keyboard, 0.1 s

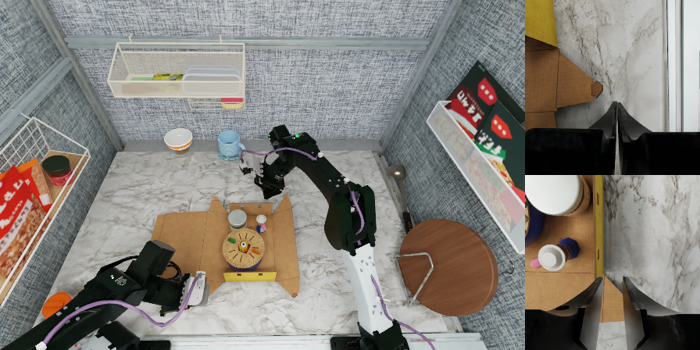R 19 698 518, -57 82 -3, -4 1 100, 20. L -172 745 184, 68 73 -1, -4 3 -100, 0. Camera 806, 1 76 65, 100 -1 0

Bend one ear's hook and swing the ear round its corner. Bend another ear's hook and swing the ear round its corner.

R> d9 f5 w7 j2 x1
